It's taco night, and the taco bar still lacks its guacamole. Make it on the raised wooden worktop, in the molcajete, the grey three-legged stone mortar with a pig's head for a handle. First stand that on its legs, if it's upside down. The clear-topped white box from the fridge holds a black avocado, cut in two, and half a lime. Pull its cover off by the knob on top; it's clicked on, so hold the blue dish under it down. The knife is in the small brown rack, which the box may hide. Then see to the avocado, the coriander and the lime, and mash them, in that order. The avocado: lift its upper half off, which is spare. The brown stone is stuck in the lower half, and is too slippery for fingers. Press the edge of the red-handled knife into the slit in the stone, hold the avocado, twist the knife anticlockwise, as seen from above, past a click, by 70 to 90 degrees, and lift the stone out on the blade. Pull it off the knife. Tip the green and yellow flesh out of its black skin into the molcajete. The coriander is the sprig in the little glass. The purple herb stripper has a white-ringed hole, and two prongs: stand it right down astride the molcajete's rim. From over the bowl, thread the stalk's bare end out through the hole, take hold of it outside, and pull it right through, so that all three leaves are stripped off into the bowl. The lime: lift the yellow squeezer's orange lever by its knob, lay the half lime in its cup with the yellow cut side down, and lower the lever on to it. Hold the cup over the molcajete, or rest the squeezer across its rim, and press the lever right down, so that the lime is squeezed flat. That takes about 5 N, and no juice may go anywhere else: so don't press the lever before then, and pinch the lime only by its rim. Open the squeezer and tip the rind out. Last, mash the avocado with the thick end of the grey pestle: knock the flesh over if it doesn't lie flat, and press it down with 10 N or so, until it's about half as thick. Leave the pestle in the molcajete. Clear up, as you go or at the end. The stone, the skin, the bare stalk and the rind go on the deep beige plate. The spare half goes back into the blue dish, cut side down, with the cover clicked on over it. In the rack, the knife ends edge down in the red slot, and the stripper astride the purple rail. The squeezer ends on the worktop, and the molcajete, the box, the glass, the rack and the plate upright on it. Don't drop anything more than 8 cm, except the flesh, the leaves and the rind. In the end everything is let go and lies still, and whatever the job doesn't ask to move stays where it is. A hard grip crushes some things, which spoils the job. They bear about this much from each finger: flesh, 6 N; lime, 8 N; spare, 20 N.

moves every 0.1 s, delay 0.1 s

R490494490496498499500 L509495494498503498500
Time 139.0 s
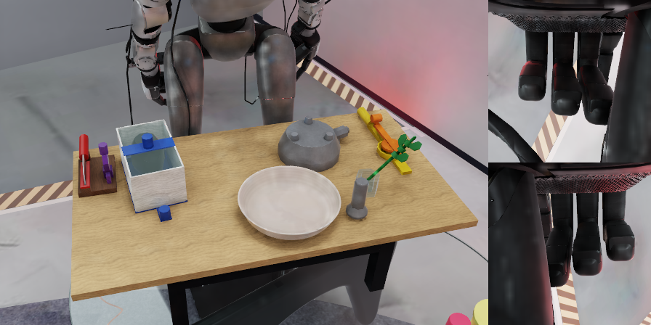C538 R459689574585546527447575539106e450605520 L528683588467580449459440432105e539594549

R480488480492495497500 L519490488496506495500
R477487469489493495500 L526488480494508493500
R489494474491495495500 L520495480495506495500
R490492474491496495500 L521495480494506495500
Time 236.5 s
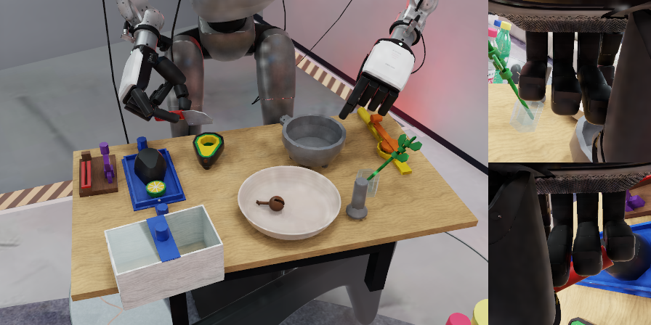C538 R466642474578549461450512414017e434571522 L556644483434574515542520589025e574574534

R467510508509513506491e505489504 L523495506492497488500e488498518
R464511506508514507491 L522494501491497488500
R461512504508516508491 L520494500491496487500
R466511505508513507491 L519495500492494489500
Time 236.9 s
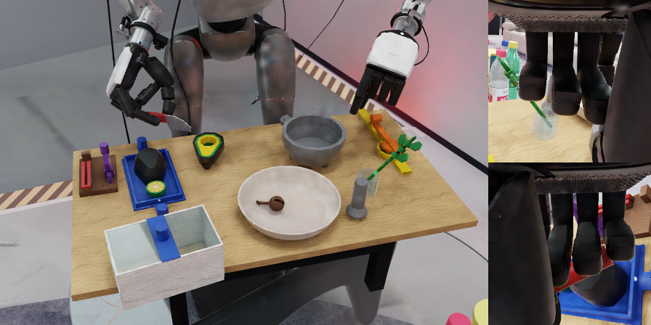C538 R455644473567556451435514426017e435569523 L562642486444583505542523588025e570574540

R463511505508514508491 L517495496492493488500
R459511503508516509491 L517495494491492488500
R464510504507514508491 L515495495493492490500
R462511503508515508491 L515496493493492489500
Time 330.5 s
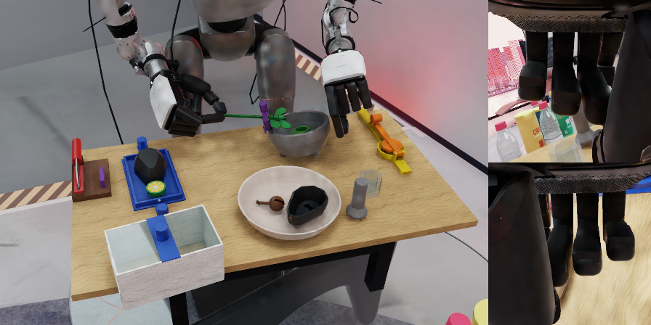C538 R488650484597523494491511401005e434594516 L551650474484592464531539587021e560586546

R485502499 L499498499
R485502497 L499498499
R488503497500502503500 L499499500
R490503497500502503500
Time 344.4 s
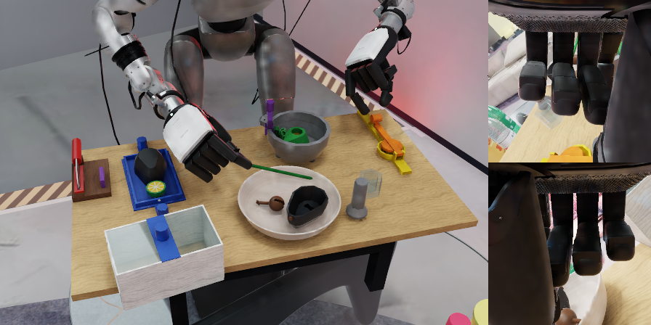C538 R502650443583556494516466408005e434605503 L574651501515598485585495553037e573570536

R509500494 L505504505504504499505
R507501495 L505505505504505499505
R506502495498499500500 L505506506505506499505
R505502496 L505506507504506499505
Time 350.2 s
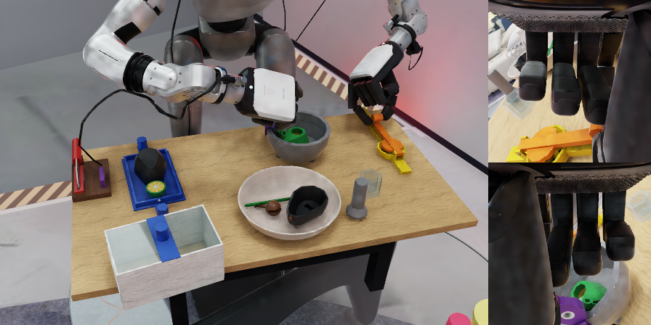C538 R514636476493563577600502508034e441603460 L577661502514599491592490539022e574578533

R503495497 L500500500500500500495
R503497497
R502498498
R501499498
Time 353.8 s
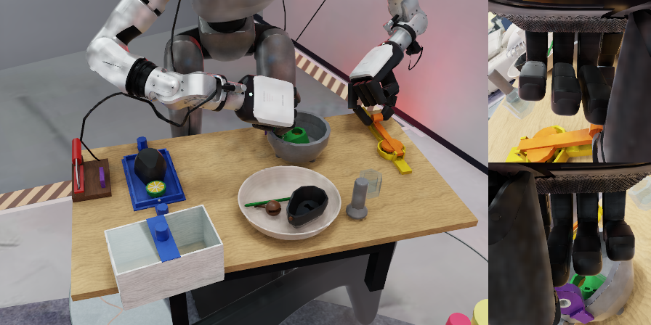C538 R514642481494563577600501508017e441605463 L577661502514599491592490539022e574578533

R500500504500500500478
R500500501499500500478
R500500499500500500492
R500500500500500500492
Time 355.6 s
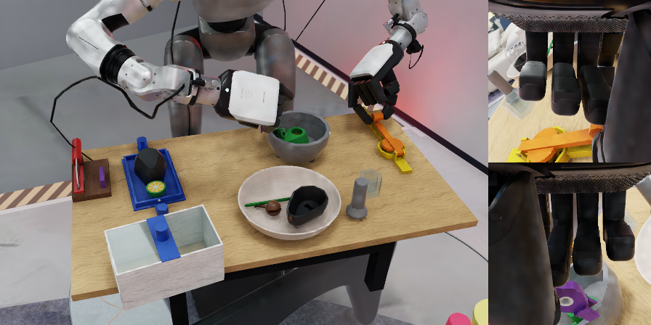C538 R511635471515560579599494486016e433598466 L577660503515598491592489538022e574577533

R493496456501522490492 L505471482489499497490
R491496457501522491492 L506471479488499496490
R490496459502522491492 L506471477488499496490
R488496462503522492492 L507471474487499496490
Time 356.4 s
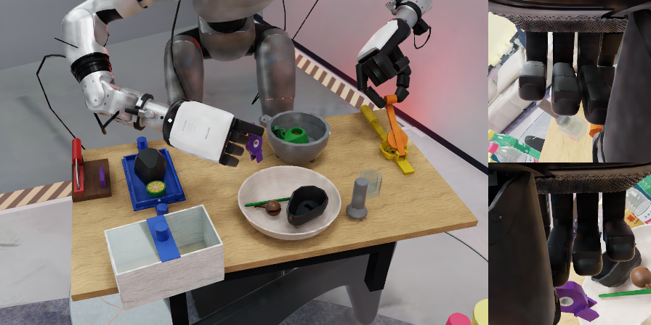C538 R503636447564546562574483435016e428597476 L580642490524592468591490540022e575567533

R483497469505523495492 L512482462487498495490
R482497471505523496492 L512487462487498495490
R482497473505523496492 L513490461488498495490e500515501
R479498476505523498492 L512496466489498496490
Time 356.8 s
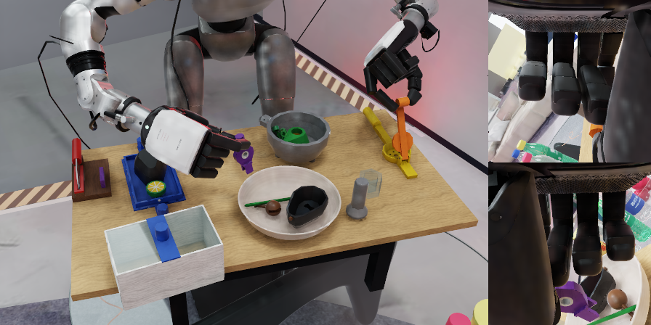C538 R496636439580539546554487417016e426596481 L583636476529583453590493542022e576569532

R480497478505523498492 L509502474493499496490
R479496480505522498492e495493521 L508506478494499497490
R478497482505522499492e496493522 L508509480495498497490
R476498485505522500492 L509511480495498497490
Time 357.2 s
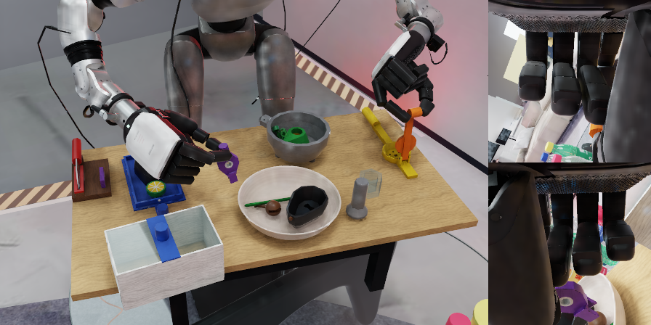C538 R490637435589534528533493406016e425593487 L585636467531577444590494542022e576576531

R476498487505522501492 L508512481495499497490
R475498489505522501492 L506510490
R475498491505522502492 L503508499
R473499494505522503492 L501505504
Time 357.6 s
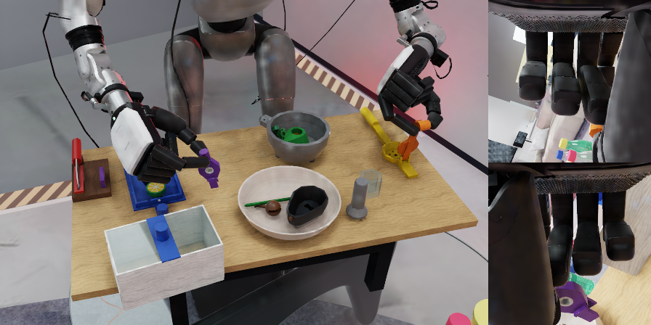C538 R480637431594534504503502400016e423588495 L587638460534571438590494543022e575584529

R473499497505521504492 L501505503503499501490
R472499500505521504492 L501505503503499501490
R472499502505521505492 L501505503503499501490
R471500504505521505492 L501504503
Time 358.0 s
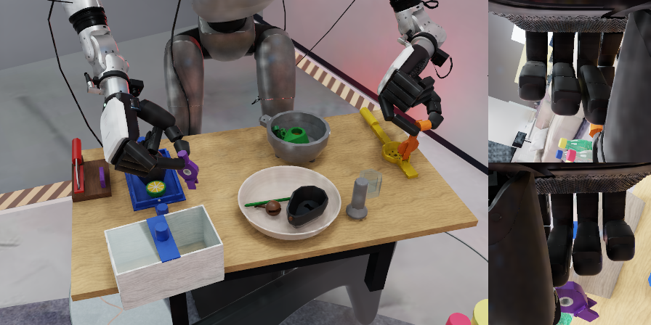C538 R472637432591537484480508402016e423583501 L587638460535571439590493543022e575584529

R470501506505520506492 L500504503
R469501509504521507492 L499504503
R468501512504521508492 L499503502
R468501514504520508492 L499503502
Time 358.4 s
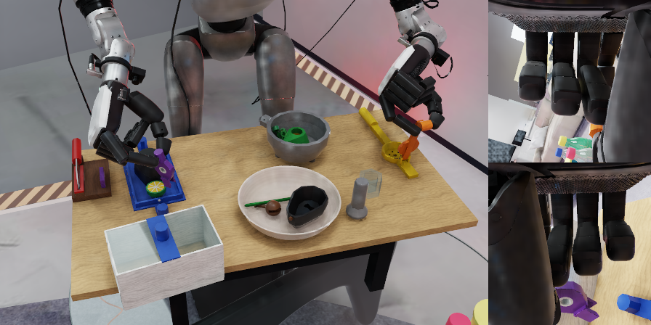C538 R462637434582543463454513412016e425578508 L588638460535571439590493544022e575584529

R468503517505519508492 L499503502
R467503520504520509492 L499503502
R467504522504520509492 L498503502
R466504524503520510492 L498503502
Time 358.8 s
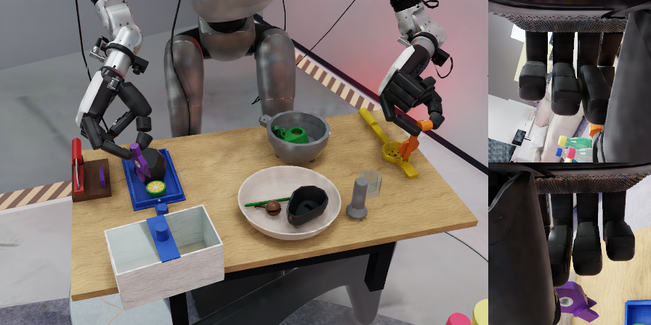C538 R449638440564552444429512430016e428575515 L588638460535571439590493544022e575584529

R466503526503519510492 L498503503
R466502527503519511492 L499503503
R470502526503516510492 L499503503
R478502521502512509492 L498503503
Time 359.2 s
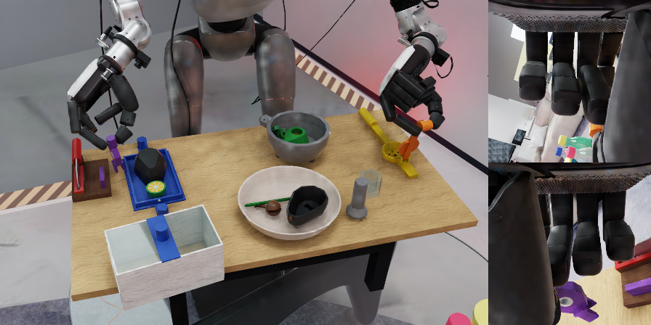C538 R439638446546557432415507447016e432574521 L588638460536571439589493544022e575583529

R481504518502509508492 L498503502
R483506516502507507492e502500502 L498503502
R484506515502506507492e501500501 L498503503
R486505514502506506492 L498503502
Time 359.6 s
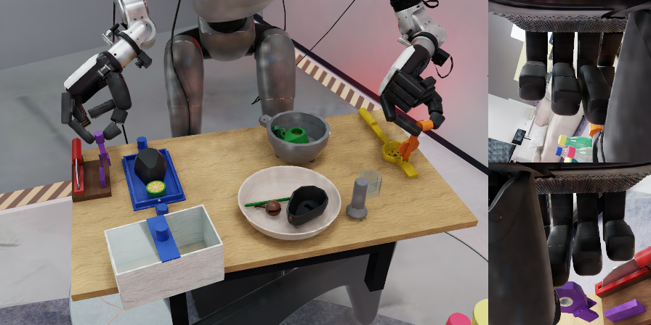C538 R433639451534560427409501459016e435575524 L588638460536571440589493544022e575583529

R491503510502504504492 L498503502
R495505508502501504492 L498503503
R497507506502499503492 L498503502
R497509506502499503492 L498503502
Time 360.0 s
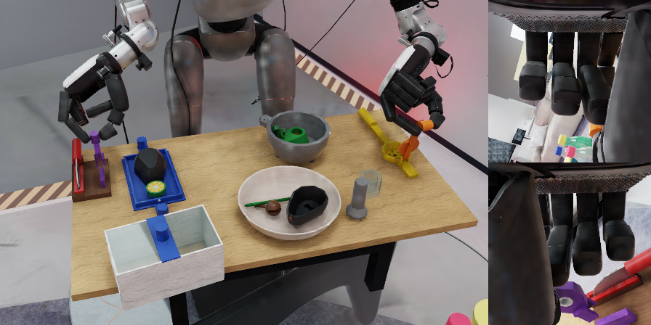C538 R431641453529561426407500463016e435576524 L588638460536571440589493544022e575583529

R497509506502499503492 L498503502
R498509505502499503492 L498503502
R498506505502498503492 L498503502
R498503506502498503492 L498503502
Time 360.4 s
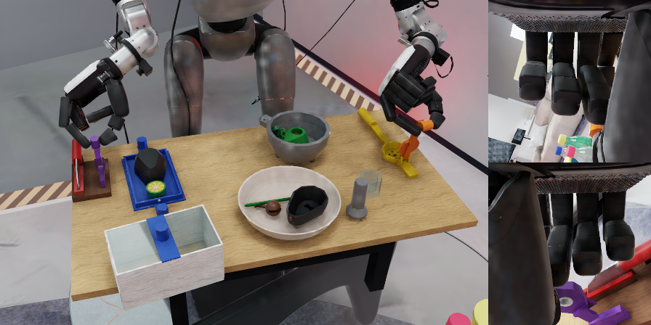C538 R430643453528561426407500464016e435579523 L588638460536571440589493544022e575583529

R498501506502498503492 L497503502
R499500505501498503492 L498503502
R499501506502498503492 L498503502
R499501506502499503492 L497503502
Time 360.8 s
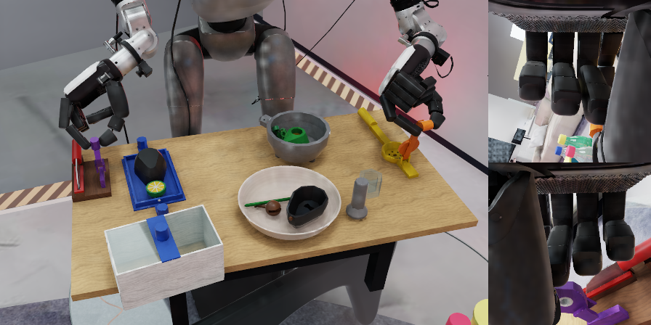C538 R430644453528561426407499464016e435579523 L588638460536571440589493544022e575583529

R499500504 L497502502
R499500502 L497502501
L497503502
L498503502
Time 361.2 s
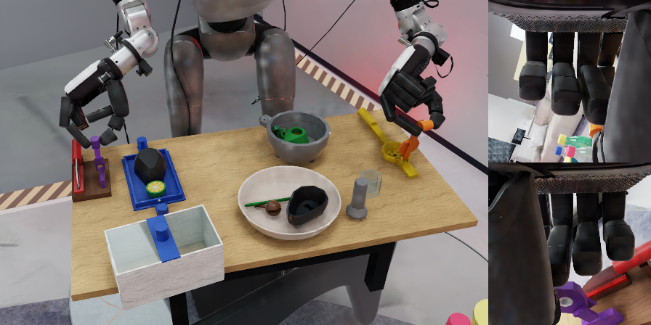C538 R430644454528563427407498463016e436579524 L588638460536571440589492544022e575583529

L498503502
L497503502
L497502502
L497502501
R501504500 L497502501501500501529
R501508500 L497503502501500501529
R500511501 L498503502501500501517
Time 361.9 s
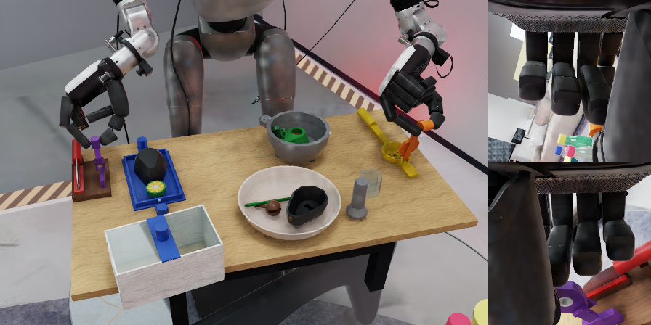C538 R430644454528562427407498463016e436579524 L588640462535574442589492544027e575583529

R499512501 L502491493495500499506
R500508501 L503489491495500498505
R501507500 L503492494496500499505
R501507500 L502494496497500499505
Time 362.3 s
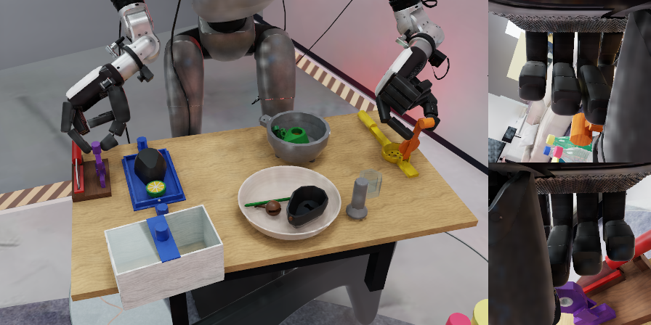C538 R430647454527563427407498464016e436582524 L587641463534575443590492544033e575583529

R500506499 L502496497
R500507500 L501498499
R500508500
R500507500
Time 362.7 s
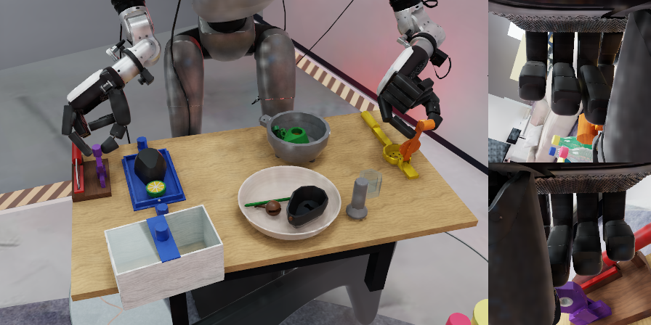C538 R430650454527563427407498464016e437584524 L587640462535573441590492544033e575584529

R500504500
hold
hold
hold
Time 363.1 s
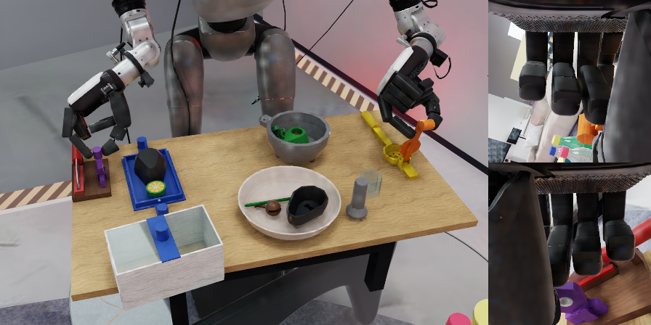C538 R430651454527563427407498463016e437585523 L587640462535573441590492544033e575584529

R501501499500499500536
R501501499500499500536
R501500499500500500519
R501500500500500500507
R500500500500500500505
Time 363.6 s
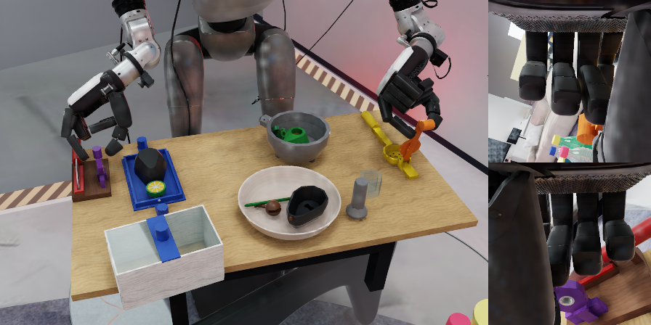C538 R430651454527563427407498463033e437585523 L587640462535573441590493544033e575583529

R500500500500500500505
R500500500500500500505
R499487504500500500505 L498487507501499501500
R498474507500500500505 L495473515
R501468504498493499505 L492469503499494506500
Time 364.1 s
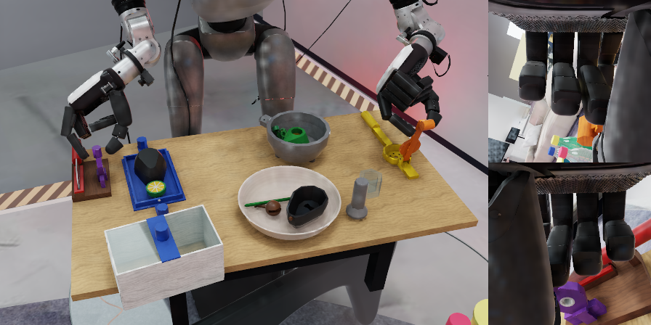C538 R429648457527564429407498463033e436581524 L587637466535576445590491544033e575580530

R505470497495487499505 L491470483495488511500
R509477494494482500505 L490480472496484515500
R509482494495481500505 L491488473498483516500
R508487495495480501500 L490493474499483516500
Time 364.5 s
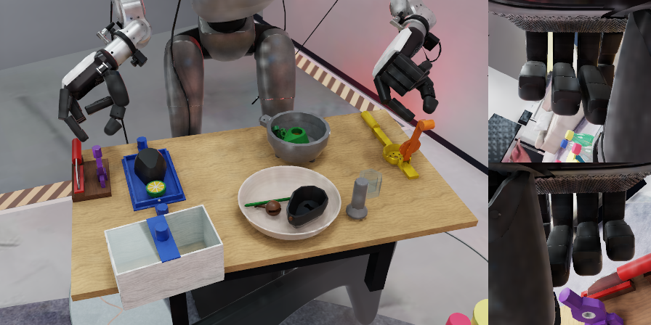C538 R431640456538561431413497450033e435571524 L584630461533578446583503556033e576572532

R507489496495480502500 L490495476500483517500
R506492497495481503505 L489495476501483517500
R506494498495481504505 L488495476500484518500
R505496498495481505507 L488495477500485518500
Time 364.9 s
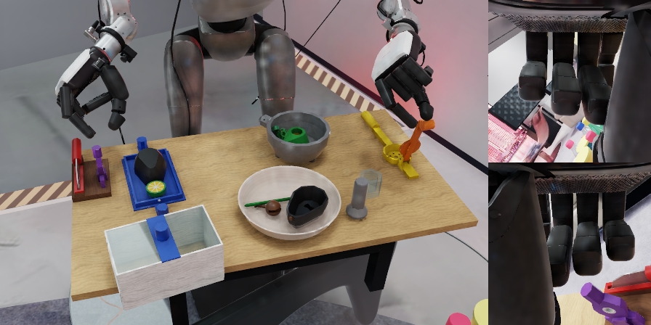C538 R435637454554558439430491429034e433569521 L581628452528584453565519573033e576573531

R505496498494481506507 L487497478500486519500
R504497498494482506510 L487499480500487519500
R504498498494482507509 L486499480500487520500
R503499498494483508510 L486499481500488520506
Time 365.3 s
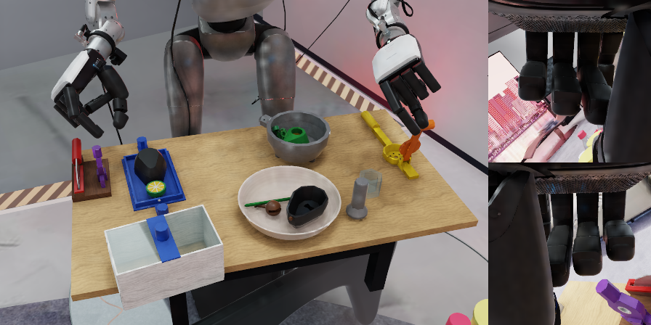C538 R438636453563557448446483417038e431572520 L578628445518588456547531582033e576578530

R503499498494483508508 L485498482500489520506
R502499498494484509507 L486497482499489519510
R501499497494484509506 L485497482498490520510
R500500496493485510505 L485496482498491520514
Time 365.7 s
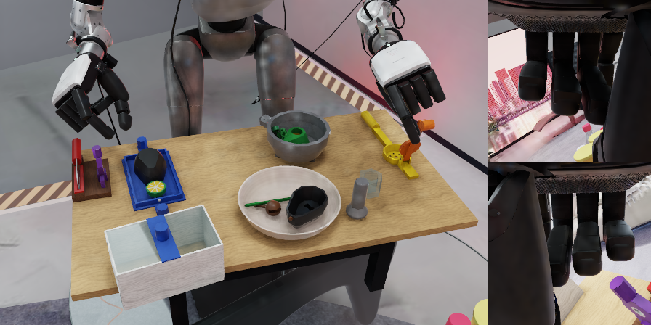C538 R441636453569560459469474409042e429576517 L574628439503590457525541588037e575585527

R500500496493485510505 L485496483498492520512
R497499497495491507505 L489495488498496512508
R496499497496492507505 L489494490497497511510
R496499495496493507505 L489493490497497511510
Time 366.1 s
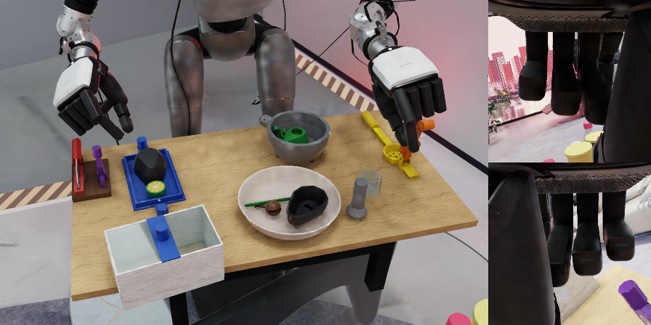C538 R444637453570564468488466407043e428580514 L571628434489589456506545589046e573593524

R497499494495493507505 L489491488496496512508
R496498495496496505505 L492491491497498507506
R495498495496497504505 L492491492497499506507
R495498494496496505505 L491490492497500507507
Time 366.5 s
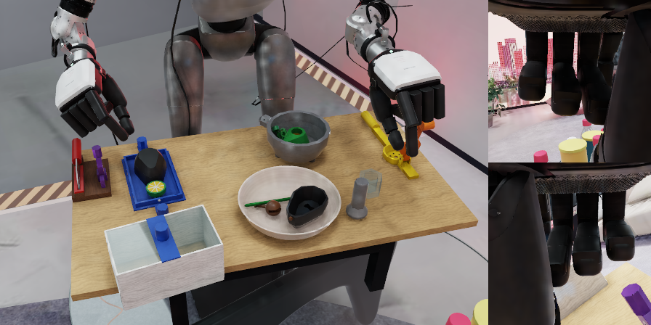C538 R445638453569567473500463407043e427581512 L568629432479586454495546589051e571597522

R496498493496495505505 L490490491496500509506
R496498493496495506505 L490489490496499509505
R495497493496497504505 L492488491495499506505
R494496494497500503505 L495488493496500502505
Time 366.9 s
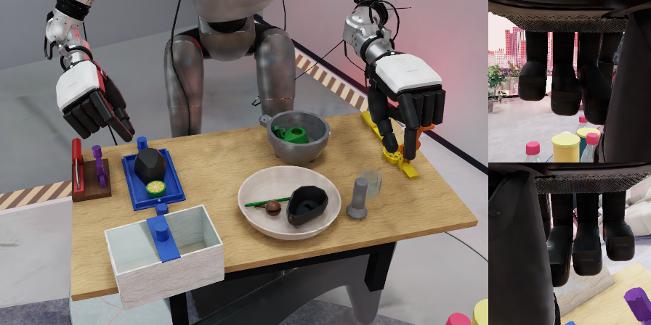C538 R446638452567570477509461408043e426582511 L566629430471583452487546588052e570599521

R493496494498502501505 L496490496497501499505
R493495493498503501505 L496489496497502499505
R493496493498503500505 L496488495496502498505
R493495493498503500505e502503502 L497487495496502498505e497503501
